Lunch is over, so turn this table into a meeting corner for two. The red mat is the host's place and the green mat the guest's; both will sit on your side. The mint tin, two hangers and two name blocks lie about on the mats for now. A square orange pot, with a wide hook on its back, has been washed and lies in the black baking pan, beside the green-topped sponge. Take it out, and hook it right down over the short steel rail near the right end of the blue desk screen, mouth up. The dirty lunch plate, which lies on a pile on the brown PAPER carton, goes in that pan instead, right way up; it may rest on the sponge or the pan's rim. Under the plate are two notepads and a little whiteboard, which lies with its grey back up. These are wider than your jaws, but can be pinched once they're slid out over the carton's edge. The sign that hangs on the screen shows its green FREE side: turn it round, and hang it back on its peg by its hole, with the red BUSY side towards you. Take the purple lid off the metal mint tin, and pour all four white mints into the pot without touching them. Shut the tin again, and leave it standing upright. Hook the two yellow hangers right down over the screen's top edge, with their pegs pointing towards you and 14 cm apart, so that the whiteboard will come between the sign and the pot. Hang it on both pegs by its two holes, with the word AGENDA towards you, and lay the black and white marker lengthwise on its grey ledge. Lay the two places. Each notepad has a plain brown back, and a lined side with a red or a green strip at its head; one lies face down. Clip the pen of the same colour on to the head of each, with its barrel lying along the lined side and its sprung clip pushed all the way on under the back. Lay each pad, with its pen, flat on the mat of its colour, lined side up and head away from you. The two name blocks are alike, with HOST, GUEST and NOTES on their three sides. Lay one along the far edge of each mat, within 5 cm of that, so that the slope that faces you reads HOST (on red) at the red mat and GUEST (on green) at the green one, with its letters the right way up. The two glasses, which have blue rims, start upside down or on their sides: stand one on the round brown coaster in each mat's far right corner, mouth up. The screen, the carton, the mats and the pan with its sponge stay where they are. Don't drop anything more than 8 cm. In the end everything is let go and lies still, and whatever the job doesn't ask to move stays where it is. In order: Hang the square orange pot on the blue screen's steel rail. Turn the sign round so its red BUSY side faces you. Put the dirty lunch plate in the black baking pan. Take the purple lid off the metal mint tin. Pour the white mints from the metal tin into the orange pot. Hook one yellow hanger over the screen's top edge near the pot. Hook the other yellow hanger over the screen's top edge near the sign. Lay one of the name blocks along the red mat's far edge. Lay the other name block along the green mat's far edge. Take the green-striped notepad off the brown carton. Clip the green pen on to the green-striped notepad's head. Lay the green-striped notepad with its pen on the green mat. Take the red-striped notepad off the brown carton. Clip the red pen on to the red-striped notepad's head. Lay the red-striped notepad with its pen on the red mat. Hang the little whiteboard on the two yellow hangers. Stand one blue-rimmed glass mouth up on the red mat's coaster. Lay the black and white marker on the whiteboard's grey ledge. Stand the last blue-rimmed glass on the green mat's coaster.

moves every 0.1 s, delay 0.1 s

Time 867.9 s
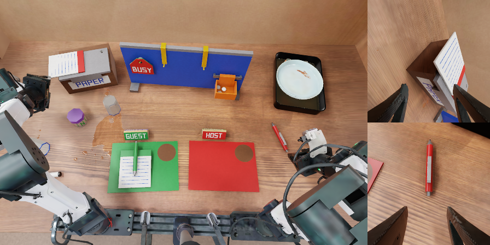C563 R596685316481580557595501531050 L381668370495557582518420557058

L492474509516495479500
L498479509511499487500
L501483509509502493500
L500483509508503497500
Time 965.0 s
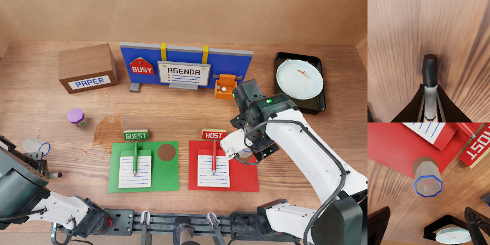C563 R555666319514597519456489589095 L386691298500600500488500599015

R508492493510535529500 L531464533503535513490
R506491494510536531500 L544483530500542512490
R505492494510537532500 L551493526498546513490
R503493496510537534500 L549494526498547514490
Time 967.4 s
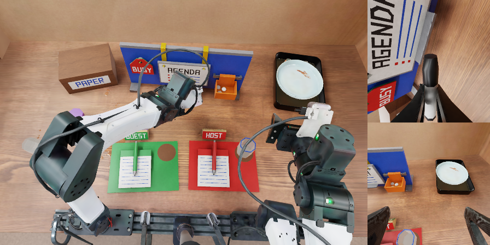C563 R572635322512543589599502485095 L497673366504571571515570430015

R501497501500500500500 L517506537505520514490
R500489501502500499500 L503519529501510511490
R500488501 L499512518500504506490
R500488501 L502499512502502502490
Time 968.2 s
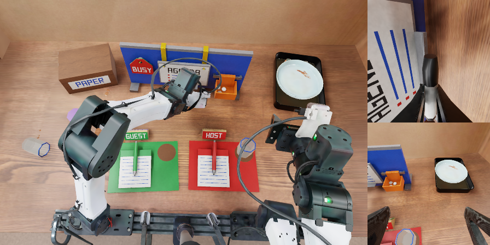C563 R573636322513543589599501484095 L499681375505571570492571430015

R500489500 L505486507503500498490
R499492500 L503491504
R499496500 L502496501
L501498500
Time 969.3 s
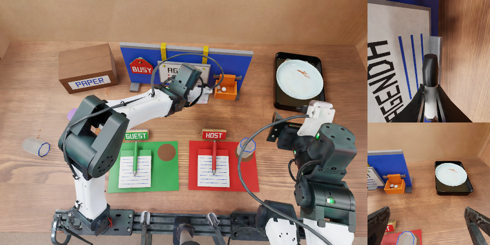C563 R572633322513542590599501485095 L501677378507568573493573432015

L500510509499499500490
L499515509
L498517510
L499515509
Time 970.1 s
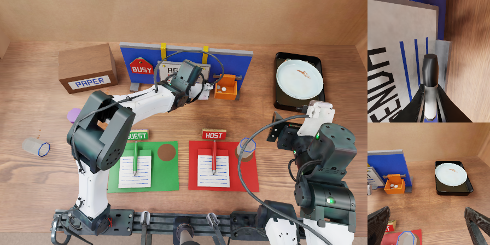C563 R572633322513542590599501485095 L502680383506568573495573432015

L499512508
L498512504
L498510502
L499509502
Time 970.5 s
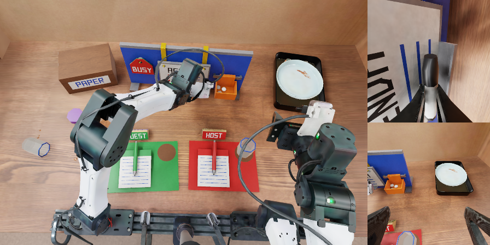C563 R572633322513542590599501485095 L502681384506569573495573432015

L499509502
L499509502
L499507501
L499504501
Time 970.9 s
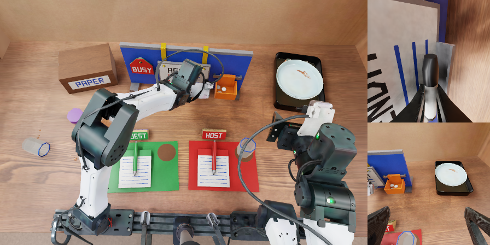C563 R572633322513542590599501485095 L502683384505569572495572431015

hold
hold
hold
hold
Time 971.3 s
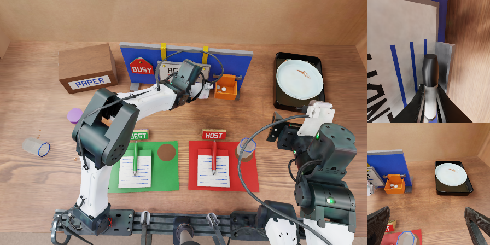C563 R572633322513542590599501485095 L502683385505569572495572431015

hold
hold
L500500499500500500514
L500500499500500500512
L500500499500500500509
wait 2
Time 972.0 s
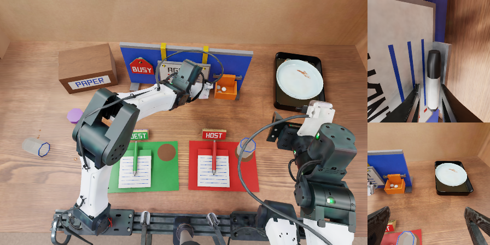C563 R572633322513542590599501485095 L502683385505569572495572431026

hold
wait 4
L500500487499500501500
L501499475498500502500
L498491467498499502500
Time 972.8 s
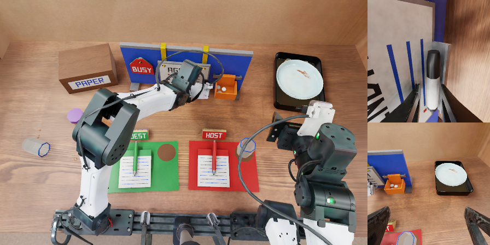C563 R572633322513542590599501485095 L501686382505571571494571429026

L500476465
L484468459506491495500
L467463455512482490500
L441468457518469485500
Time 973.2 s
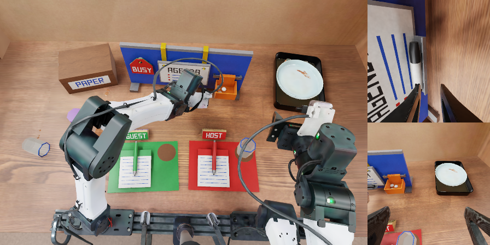C563 R572633322513542590599501485095 L497680370504569572500572431026

L423476463521459481500
L415487462521454480500
L414493460521453479500
L416494458523453478500
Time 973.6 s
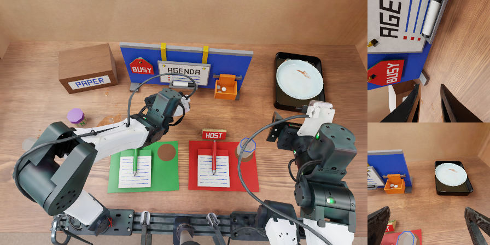C563 R572633322513542590599501485095 L475675359486554583539580454026

L417493457525452478500
L417496456525452478500
L418497456527452477500
L419500454527453478500
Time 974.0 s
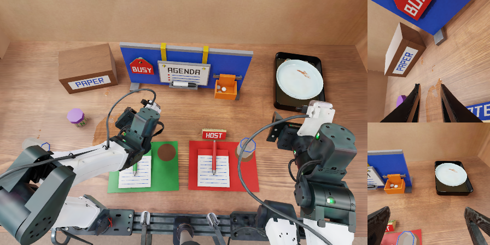C563 R572633322513542590599501485095 L449675347459543580569573496026

L420503452527453479500
L423505452527454479500
L425508451527454479500
L430512453527456478500
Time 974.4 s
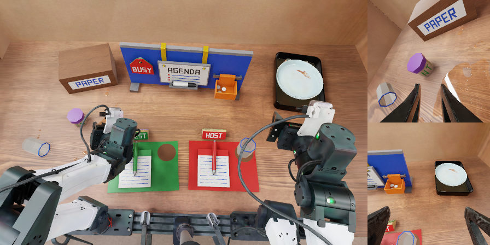C563 R572633322513542590599501485095 L423678334433539563573550546026

L434515455528458477500
L437519458526460478500
L440523462525462478500
L452520473520470482500
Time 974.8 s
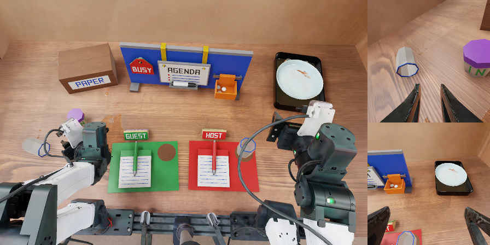C563 R572633322513542590599501485095 L398681321418543537548517586026

L463517481516478485500
L481509493511489490500
L492502501507496495500
L498498505504500498500
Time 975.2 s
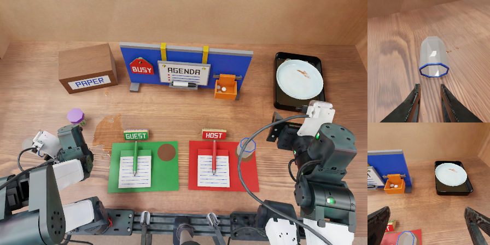C563 R572633322513542590599501485095 L388687316418550527532502595026

L498497504
L498497503
L498497503
L498497502
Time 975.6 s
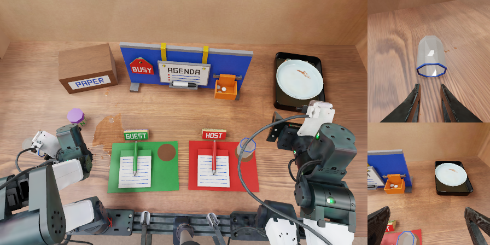C563 R572633322513542590599501485095 L388686317418550528533501595026

L499498501
hold
hold
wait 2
L500500499500499500540
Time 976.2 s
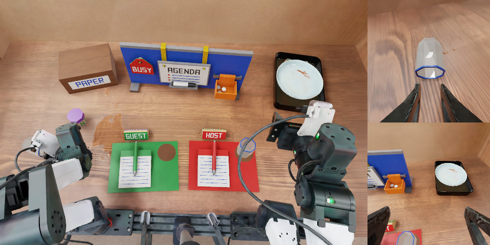C563 R572633322513542590599501485095 L388686317418550528532500595026

L500500499500499500540
L500500499500499500540
L500501499499500500528
L500500499499500500517
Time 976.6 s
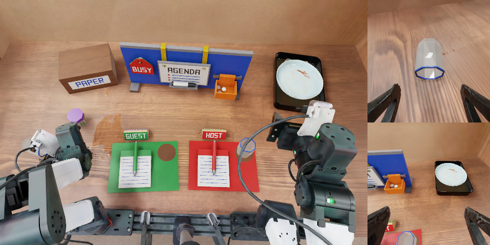C563 R572633322513542590599501485095 L388686317418550528532499595090

hold
hold
hold
hold
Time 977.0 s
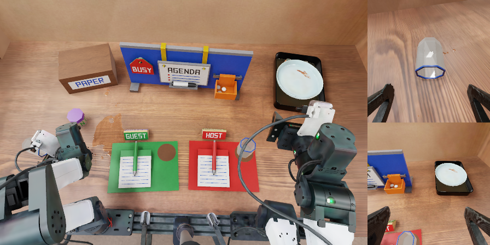C563 R572633322513542590599501485095 L388686317418550528532499595093

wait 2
L488498509501500502500
L476497519503499503500
L471504519
L474513514
L480518509496503499500
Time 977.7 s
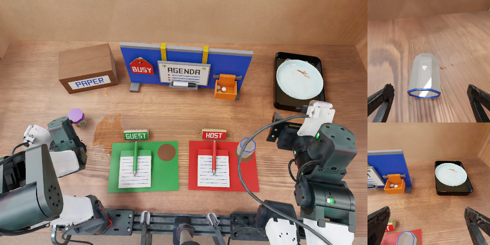C563 R572633322513542590599501485095 L379685322415545526527496596093

L484518508496504498500
L488516507497504498500
L489514505499504498500
L497516499498504497500
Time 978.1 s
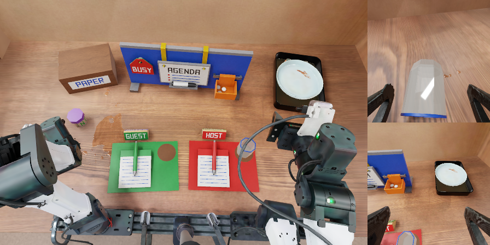C563 R572633322513542590599501485095 L373689324415546525527498596093

L504519493497503495500
L506516494497503496500
L506513494498503496500
L506512494498503497500
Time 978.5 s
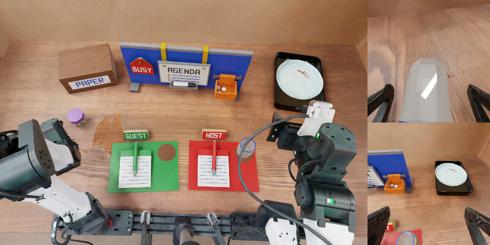C563 R572633322513542590599501485095 L372691323415547525527498596093

L506511495498503497500
L507511495498503497500
L507511494497503497500
L505509495498502497500
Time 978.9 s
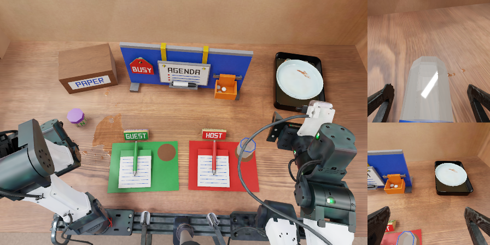C563 R572633322513542590599501485095 L373693322416549525528499596093

L503505498
L501502500
hold
hold
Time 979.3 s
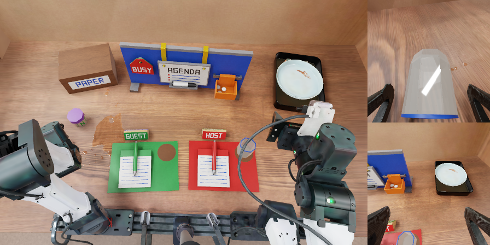C563 R572633322513542590599501485095 L374694322417550526530499596093

hold
hold
L500500499500500500460
L500500499500500500460
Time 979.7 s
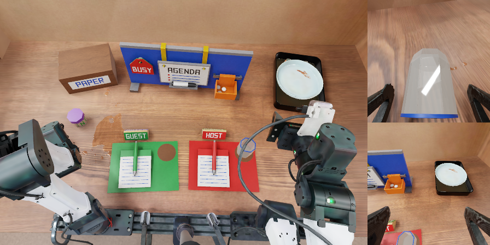C563 R572633322513542590599501485095 L374694322417550526530499596073

L500500500500500500460
L500499500500500500460
L500499501500500500460
L500499500500500501460
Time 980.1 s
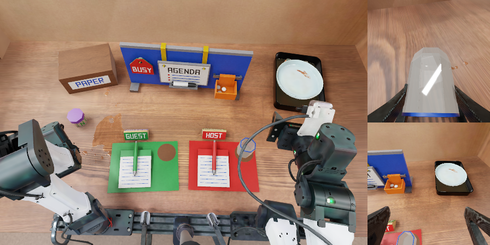C563 R572633322513542590599501485095 L374694322418550526530499596050

L500499501500500501460
hold
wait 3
L500484500
L500468500501499501490
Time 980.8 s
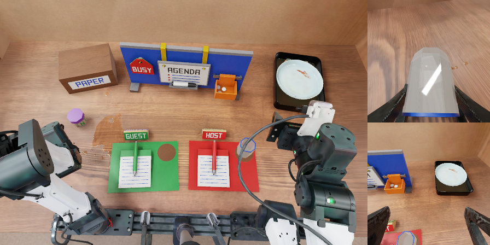C563 R572633322513542590599501485095 L374694321418551526530500595050

L509453505505503499490
L516442515510506497490
L536445521514512489490
L553452524517517481490
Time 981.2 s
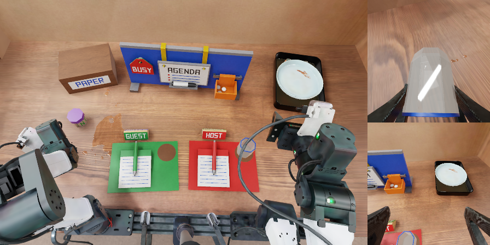C563 R572633322513542590599501485095 L382685318424560526535504593050

L566461522518518475490
L571466524517517471490
L574469524514515467490
L575471522510513465490
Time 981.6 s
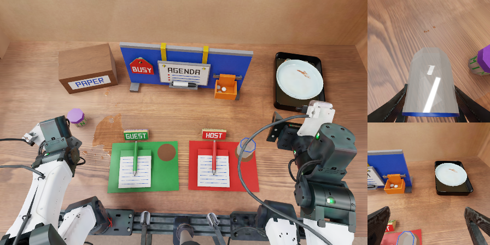C563 R572633322513542590599501485095 L405679318452578539552489585050

L578476519505509463490
L580480517500507463490
L582484515495504463490
L583486512491502463490
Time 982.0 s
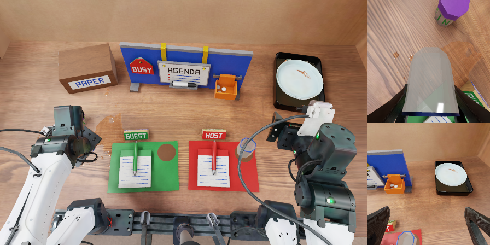C563 R572633322513542590599501485095 L430676319487593535557478579050

L583487510487500465490
L584488508484498466490
L585490506480496468490
L586491504476495470490
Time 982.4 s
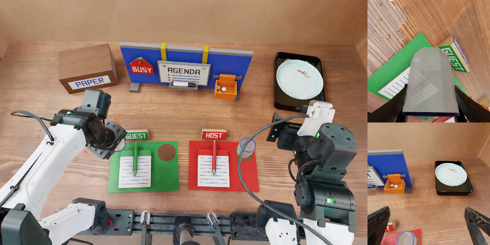C563 R572633322513542590599501485095 L456677320517598514554480582050

L585494502472494473490
L585495501469493476490
L569502503475493481490
L553508505482493484490
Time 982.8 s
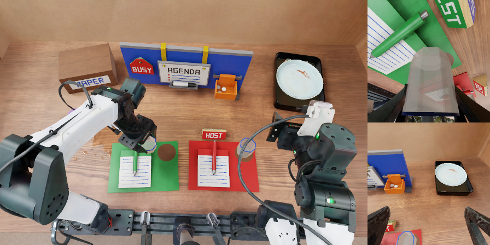C563 R572633322513542590599501485095 L480681319534592483551497586050

L530515497488494490490
L516520491491495494490
L508514489493497496490
L506511489494498497490
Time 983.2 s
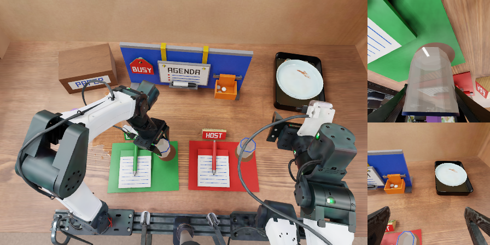C563 R572633322513542590599501485095 L485688318539589476547503588050

L507501502498498496490
L506498509500497496490
L504498508500497497490
L505498507500498497490
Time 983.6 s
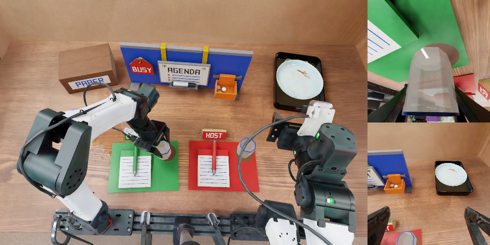C563 R572633322513542590599501485095 L486688318542588476547502588050

L504498506
L504497506
L504498506
L503498506
L503498505
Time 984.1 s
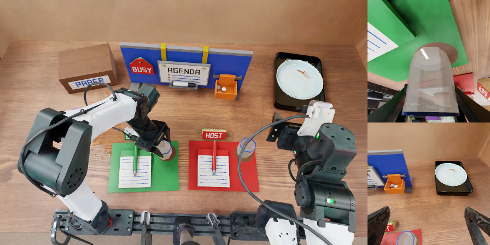C563 R572633322513542590599501485095 L487688318543587476547502588050

L502497504
L501497503
L501498502
L501498501
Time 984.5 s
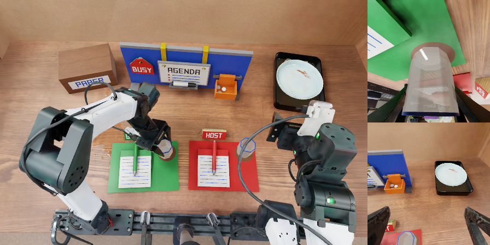C563 R572633322513542590599501485095 L487688319543587476546501589050

L500498501
L500498500
L500498500
hold
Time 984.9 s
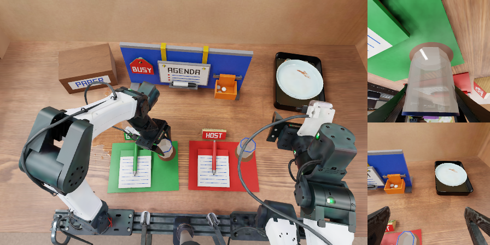C563 R572633322513542590599501485095 L487688320544587477546501589050

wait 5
L501499500500500500540
L501499500501500500540
L500499500501500500536
L500500498500500500507
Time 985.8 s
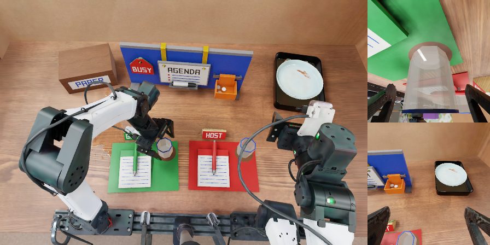C563 R572633322513542590599501485095 L487688320544587477546500589092

L500500498
hold
hold
hold
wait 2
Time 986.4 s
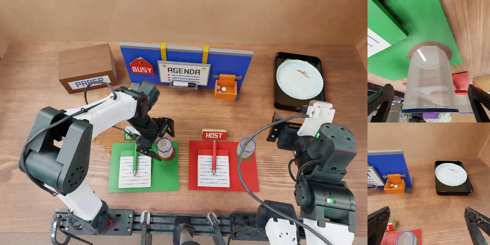C563 R572633322513542590599501485095 L487688320544587477546500589094

L496488507503500499500
L493476516506499498500
L487468518506500499500
L484467518506501501500
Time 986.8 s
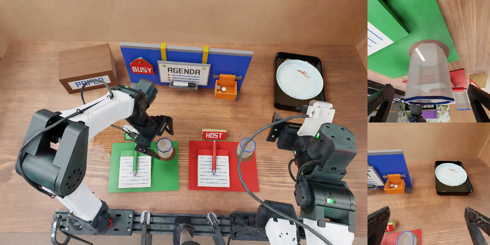C563 R572633322513542590599501485095 L486682322545587480544498590094

L478461513507503503500
L472454512509505505500
L465459504519512514500
L460470497527519523500
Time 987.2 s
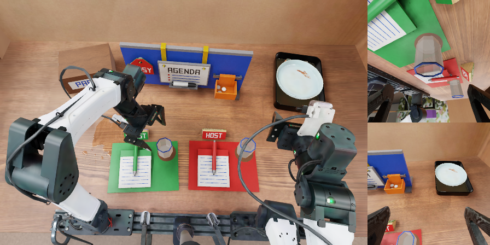C563 R572633322513542590599501485095 L479669324542589485545494589094

L453475496533522530500
L448478499535522534500
L443479500535521537500
L442477502535520538500
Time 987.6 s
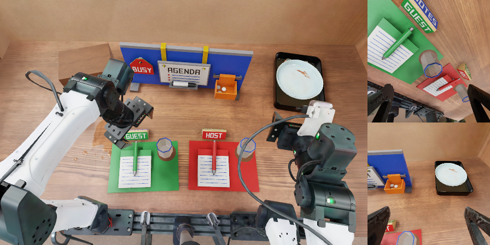C563 R572633322513542590599501485095 L466657324521596517564474572094

L438475502534518540500
L435474502533516541500
L436474501532516542500
L438473499531516543500
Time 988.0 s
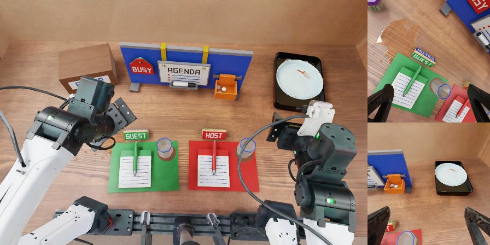C563 R572633322513542590599501485095 L450646325500582558582467547094

L443474497529517543500
L448475495527519542500
L462485497518518537500
L479495500510519531500
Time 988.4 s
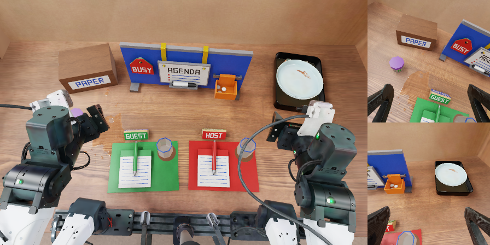C563 R572633322513542590599501485095 L431632324483546587594482528094

L497507504501518521500
L505509504498514512500
L507507504497510507500
L504506503497505504500
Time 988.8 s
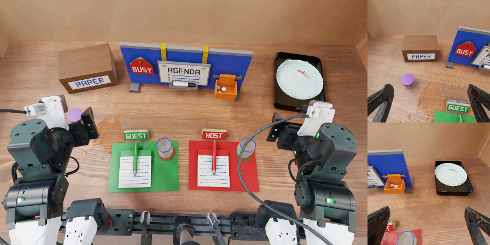C563 R572633322513542590599501485095 L430633325488540591599495515094

L501505503498502503500
L499505503498501503500
L499505502498501502500
L499505502
